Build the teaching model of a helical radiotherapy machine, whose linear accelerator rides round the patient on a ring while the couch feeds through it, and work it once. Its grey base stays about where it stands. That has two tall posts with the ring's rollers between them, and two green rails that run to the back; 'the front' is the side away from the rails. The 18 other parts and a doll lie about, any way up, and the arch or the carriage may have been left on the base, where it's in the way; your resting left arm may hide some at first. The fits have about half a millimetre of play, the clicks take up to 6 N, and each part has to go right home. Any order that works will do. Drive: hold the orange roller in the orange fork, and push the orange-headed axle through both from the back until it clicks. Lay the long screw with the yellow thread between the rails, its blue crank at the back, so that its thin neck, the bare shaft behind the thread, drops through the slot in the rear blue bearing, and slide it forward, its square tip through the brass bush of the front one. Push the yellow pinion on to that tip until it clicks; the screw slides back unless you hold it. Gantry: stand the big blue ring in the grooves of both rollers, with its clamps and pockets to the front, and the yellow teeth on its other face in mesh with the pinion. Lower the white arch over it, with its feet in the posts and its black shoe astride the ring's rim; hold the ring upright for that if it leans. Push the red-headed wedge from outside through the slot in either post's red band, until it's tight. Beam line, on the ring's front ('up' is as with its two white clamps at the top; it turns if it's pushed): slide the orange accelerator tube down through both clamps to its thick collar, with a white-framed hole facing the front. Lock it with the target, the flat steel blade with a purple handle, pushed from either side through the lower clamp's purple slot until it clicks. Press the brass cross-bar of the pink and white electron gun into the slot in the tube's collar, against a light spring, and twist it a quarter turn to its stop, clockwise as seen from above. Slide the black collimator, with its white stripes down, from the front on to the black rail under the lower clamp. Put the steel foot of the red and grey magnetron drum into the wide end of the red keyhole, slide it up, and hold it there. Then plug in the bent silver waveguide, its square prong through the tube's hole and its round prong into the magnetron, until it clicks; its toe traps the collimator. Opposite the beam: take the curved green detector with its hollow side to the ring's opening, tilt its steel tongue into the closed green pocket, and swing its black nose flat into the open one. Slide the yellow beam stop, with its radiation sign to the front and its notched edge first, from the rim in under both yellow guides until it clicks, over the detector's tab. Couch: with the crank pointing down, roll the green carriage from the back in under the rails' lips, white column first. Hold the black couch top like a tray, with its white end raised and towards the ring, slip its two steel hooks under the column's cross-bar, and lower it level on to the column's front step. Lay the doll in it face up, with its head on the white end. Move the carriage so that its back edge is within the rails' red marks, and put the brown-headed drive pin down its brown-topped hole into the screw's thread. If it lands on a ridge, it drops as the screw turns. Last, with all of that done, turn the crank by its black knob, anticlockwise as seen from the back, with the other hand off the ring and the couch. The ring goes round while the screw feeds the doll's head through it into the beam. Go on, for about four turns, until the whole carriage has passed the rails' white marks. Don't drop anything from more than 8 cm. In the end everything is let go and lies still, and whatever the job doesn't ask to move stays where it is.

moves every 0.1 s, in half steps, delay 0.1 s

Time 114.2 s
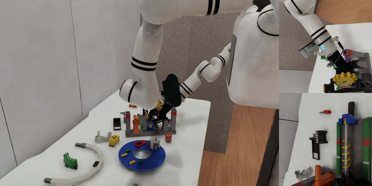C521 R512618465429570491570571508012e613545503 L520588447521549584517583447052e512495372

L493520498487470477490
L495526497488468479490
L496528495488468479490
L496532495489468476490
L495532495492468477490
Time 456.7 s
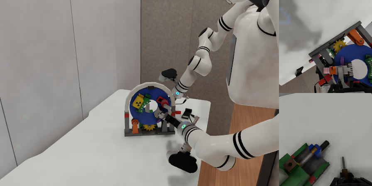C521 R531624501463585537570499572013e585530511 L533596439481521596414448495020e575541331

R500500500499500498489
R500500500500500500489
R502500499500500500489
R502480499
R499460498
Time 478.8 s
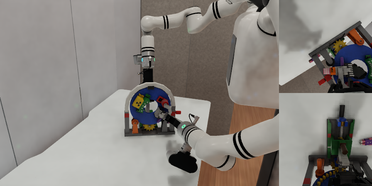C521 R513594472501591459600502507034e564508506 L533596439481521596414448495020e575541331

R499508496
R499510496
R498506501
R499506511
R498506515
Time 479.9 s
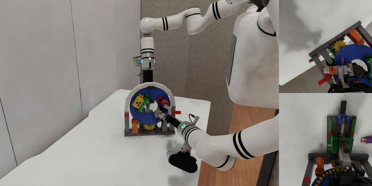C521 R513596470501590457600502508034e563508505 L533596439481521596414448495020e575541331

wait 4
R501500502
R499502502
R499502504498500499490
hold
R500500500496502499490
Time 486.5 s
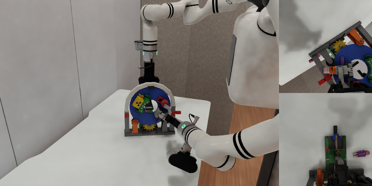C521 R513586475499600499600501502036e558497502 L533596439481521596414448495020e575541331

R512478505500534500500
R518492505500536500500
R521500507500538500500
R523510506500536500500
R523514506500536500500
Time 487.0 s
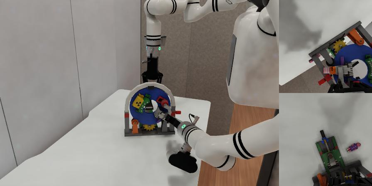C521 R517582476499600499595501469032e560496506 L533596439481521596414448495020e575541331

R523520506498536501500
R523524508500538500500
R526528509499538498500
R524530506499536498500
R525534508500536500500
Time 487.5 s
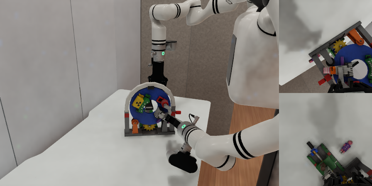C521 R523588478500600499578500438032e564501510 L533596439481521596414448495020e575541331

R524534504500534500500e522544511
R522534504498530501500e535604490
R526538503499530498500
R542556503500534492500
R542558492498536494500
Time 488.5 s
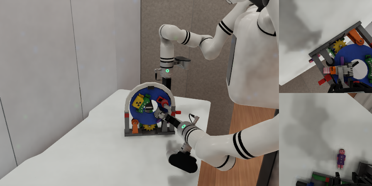C521 R533607481500600500529501404032e580537494 L533596439481521596414448495020e575541331

R509532495498516499500
R505524496498512501500
R505518496500508500500
R503516497
R501516498
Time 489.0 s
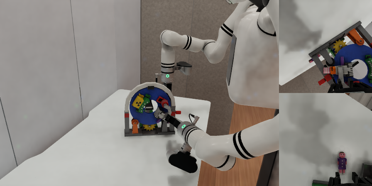C521 R534612481500600500521500402032e583541490 L533596439481521596414448495020e575541331

R502516499e505508480
R502516499e506510477
R505514495
R501508496
hold
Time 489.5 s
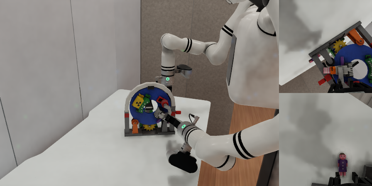C521 R535615481500600500520500402032e584542487 L533596439481521596414448495020e575541331

hold
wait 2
R498516499
R497534497498500501500
R499538496
R504534499
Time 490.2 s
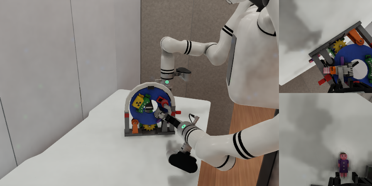C521 R534619480500600499520499402032e584542487 L533596439481521596414448495020e575541331

R502528499
R502524499
R502512499500500500468
R502504499500500500468
R502502499500500500480
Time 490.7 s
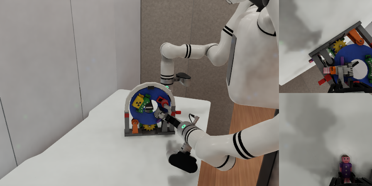C521 R534624480500600499520499402021e585543486 L533596439481521596414448495020e575541331

R502502499500500500480
R502500499500500500480
R502482499
R502462499
R498442501
R497428503
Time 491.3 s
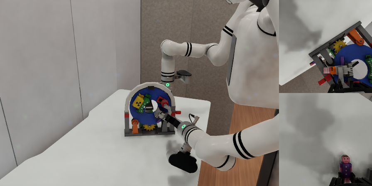C521 R535620480500600499520499402021e585543486 L533596439481521596414448495020e575541331

R497454503
R497484503
hold
hold
R492480502500484500490
R487462504500468500490
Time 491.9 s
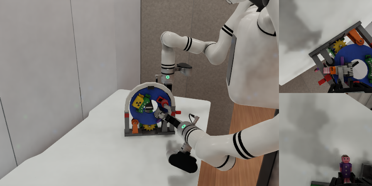C521 R534612480500600499525499403021e582541488 L533596439481521596414448495020e575541331

R479450508501462502490
R479448512501462502490
R477446515501462502490
R475444515501462502490
R477446515501462502490
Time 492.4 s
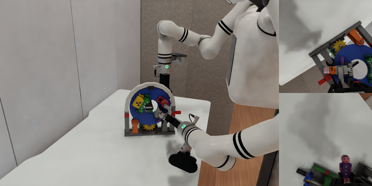C521 R530600481500600498554498416021e576535493 L533596439481521596414448495020e575541331

R480448516501462502490e473452545
R482450518501462502490e476448546
R477448523501462502490
R481452520502462501490
R483456515501462502490
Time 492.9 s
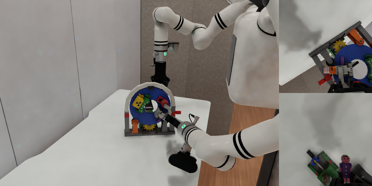C521 R525587485500600498582499443021e570523502 L533596439481521596414448495020e575541331

R485458515501462502490
R488460516500464500490e487452529
R489464513500464500490e488450530
R484464517501464502490
R486466516501462502490
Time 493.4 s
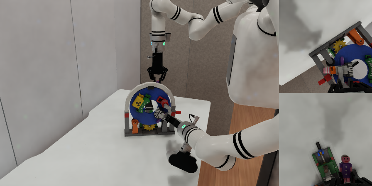C521 R523579487500600497596499472021e567514506 L533596439481521596414448495020e575541331

R489470513501462502490
R493474510501464502490
R494476510501464502490e499462519
R495478512501462502490e500460521
R489476513501464502490
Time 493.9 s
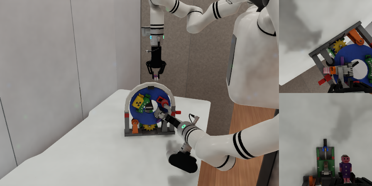C521 R521571490500600497599500512021e566506510 L533596439481521596414448495020e575541331

R493480510501464502490
R495482505501462502490
R498486507501462502490
R497488505500464500490
R497492505500464500490e501474512
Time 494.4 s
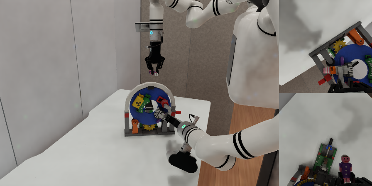C521 R521568492501600497589501545021e566501512 L533596439481521596414448495020e575541331

R497492505501462502490e503474512
R495490505499462502490
R497494503501462502490
R498498501501464502490
R498500501501462502490
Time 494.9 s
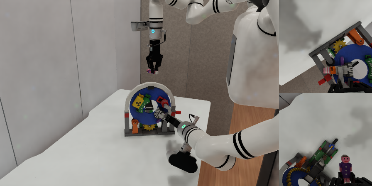C521 R520566492501600497571501571021e566498514 L533596439481521596414448495020e575541331

R500502500500462500490
R500502500500464500490
R500504500498464501490
R499506498499462502490
R501508498501464502490
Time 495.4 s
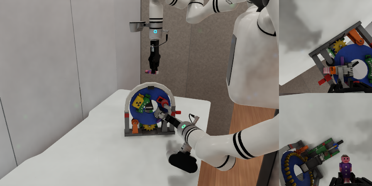C521 R520567492501600497538502592021e566497514 L533596439481521596414448495020e575541331

R503510497500462500490e504492505
R501510496500462500490e501494504
R496508495501464502490
R498512492501462502490
R500514492501460502490
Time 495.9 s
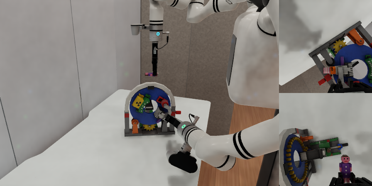C521 R521569491501600498508502600021e567497515 L533596439481521596414448495020e575541331

R500516492500462500490
R499516490500462500490
R499518488500462500490
R499518488499462502490
R498520486499462502490
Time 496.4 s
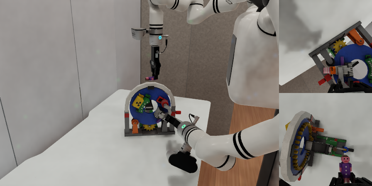C521 R521573489501600499472502596021e566498514 L533596439481521596414448495020e575541331

R499520488500462500490
R496520485500462500490
R494520485501464502490
R493522483501462502490
R495522481500460500490
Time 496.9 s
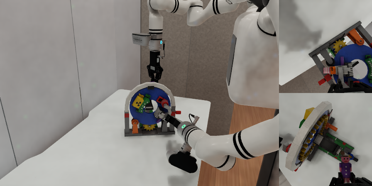C521 R520578486501600499440501580021e566500513 L533596439481521596414448495020e575541331

R492522479500462500490
R490520480501464502490
R490520478501462502490
R490522478500462500490
R487522477500462500490
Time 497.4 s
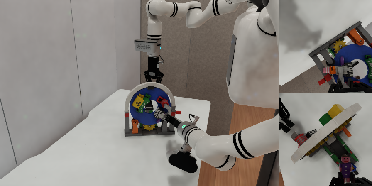C521 R518583481501600500416501554021e564502509 L533596439481521596414448495020e575541331

R487522477501462502490
R487520475501462502490
R487520475501464502490
R489512484500478500490
R492510486500480500490
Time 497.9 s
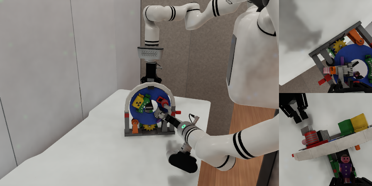C521 R515588475500600500403500523021e561503504 L533596439481521596414448495020e575541331

R490512486500478500490
R491512484500478500490
R495508489501486502490
R495508489501486502490
R493510490500482500490
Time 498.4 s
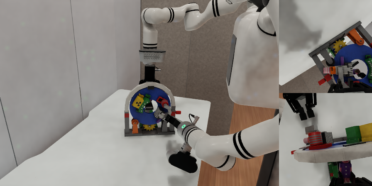C521 R514590473499600500400499508021e559504501 L533596439481521596414448495020e575541331

R493510490500480500490
R495508489500482500490
R498506492500490500490
R499502496
hold
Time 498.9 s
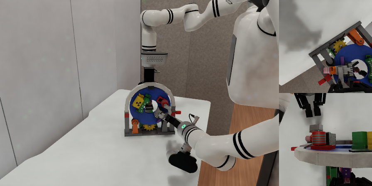C521 R512592471499600500400499495021e558504499 L533596439481521596414448495020e575541331

hold
R499506498
R499512496
R499516496498498499490
R500516500
R500516500
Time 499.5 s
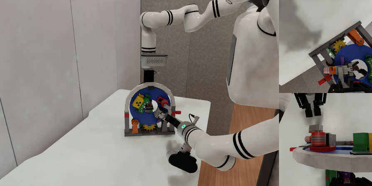C521 R512594471499600500400499493021e558505498 L533596439481521596414448495020e575541331

R499512498
R500506500
hold
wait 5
R501502502500500500514
R501502502500500500506
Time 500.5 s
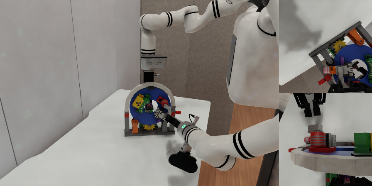C521 R512595470500600499400500493021e558506497 L533596439481521596414448495020e575541331

hold
hold
hold
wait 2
R500484500
R500470500
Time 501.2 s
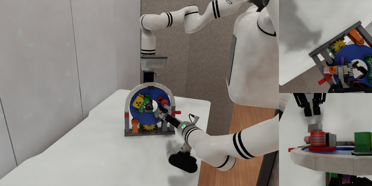C521 R513595471500600499400500493027e558505498 L533596439481521596414448495020e575541331

R498450499
R498438499
R498458499
R496482501
R500496500
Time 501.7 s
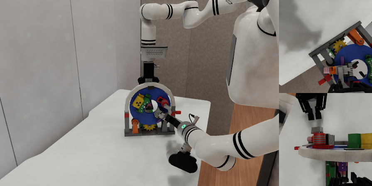C521 R512586471500600499400500493027e558501500 L533596439481521596414448495020e575541331

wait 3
R500490521505500505500
R500482544511500511500
R501508562513500511500
R501536564511500509500
R503550562508502508500
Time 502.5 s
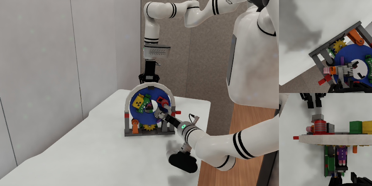C521 R512586479494600506400494493027e561501505 L533596439481521596414448495020e575541331

R503532539505502505500
R502534537505502505500
R499544542507500509500
R504554557508500508500
R502534535505500505500
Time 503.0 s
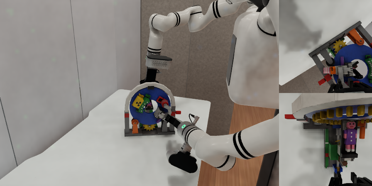C521 R513596491488598513401489493027e566507510 L533596439481521596414448495020e575541331

R501536533505500505500
R497544534506500507500
R504548536505502505500
R499528519
R498524515502500501500
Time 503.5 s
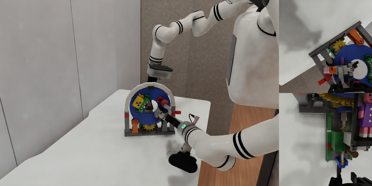C521 R513606500483597518401484493027e570512513 L533596439481521596414448495020e575541331

R497526513
R499528513502500501500
R499522511
R500518508501500502500
R498516507
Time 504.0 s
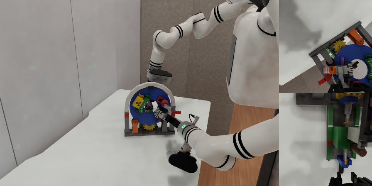C521 R512611503482596519402483492027e571514512 L533596439481521596414448495020e575541331

R499516504
R497516503
R499516504
R499510502
R501506502
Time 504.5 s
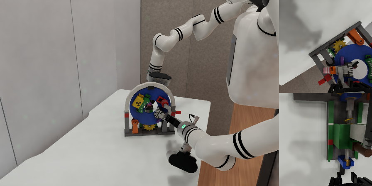C521 R511614504482596519402483492027e571516511 L533596439481521596414448495020e575541331

hold
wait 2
R497516503
R495528504
R494528502
R496522501
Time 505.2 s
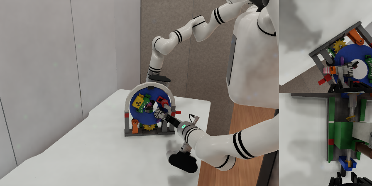C521 R511618505482596520402483492027e571517510 L533596439481521596414448495020e575541331

R496518501
R496516501
R498514501
R498514501
R498514501
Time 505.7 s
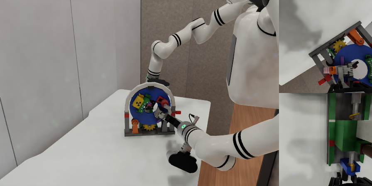C521 R510622505482596520402483492027e571519508 L533596439481521596414448495020e575541331

R498512501
R500506500500502500474
R499502498500502500474
R499500498500500500485
R499500498500500500488
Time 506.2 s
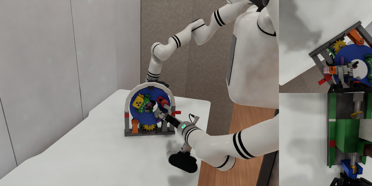C521 R509624506482596520402483493013e570520506 L533596439481521596414448495020e575541331

R499500498500500500488
R499500498500500500488
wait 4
R489498499
R481496497
R474492497
R472490497
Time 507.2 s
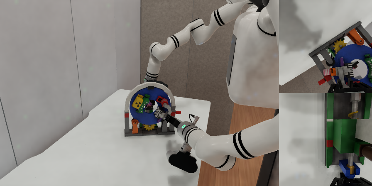C521 R507623505483596520402484492013e568519504 L533596439481521596414448495020e575541331

R477484498
R481482497
R485478498
R491476498
R498476501
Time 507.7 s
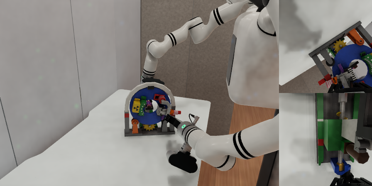C521 R504619505482596520402483492013e567517503 L533596439481521596414448495020e575541331

R502476501
R509480502
R513482503
R518484503
R522486504
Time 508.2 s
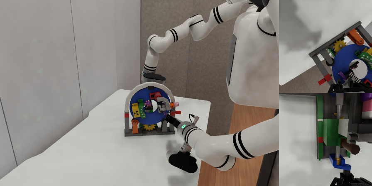C521 R506614505481596520402483492013e568515508 L533596439481521596414448495020e575541331

R524492504
R526496503
R526500503
R526502503
R523506502
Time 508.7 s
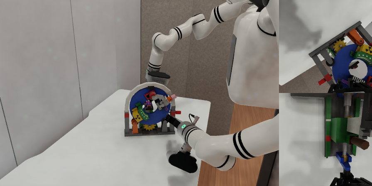C521 R511613506481596520402482492013e571515512 L533596439481521596414448495020e575541331

R521510502
R519514501
R517518501
R513520501
R508522500
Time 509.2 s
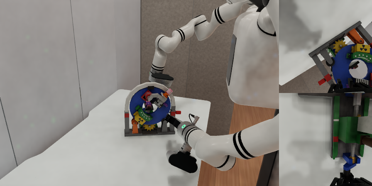C521 R514616506481596520402482493013e574516514 L533596439481521596414448495020e575541331

R501522498
R497522497
R491520496
R487520497
R482516497
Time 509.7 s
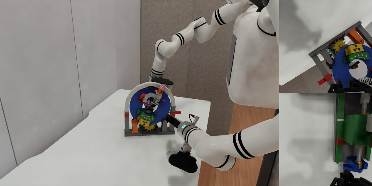C521 R514622506482596520402483492013e573519510 L533596439481521596414448495020e575541331

R478514496
R476508496
R476506496
R476500496
R476498496
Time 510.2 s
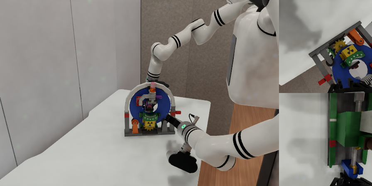C521 R509624506482596520402483492013e570520506 L533596439481521596414448495020e575541331

R479494498
R479492498
R481488497
R481484499
R484480500
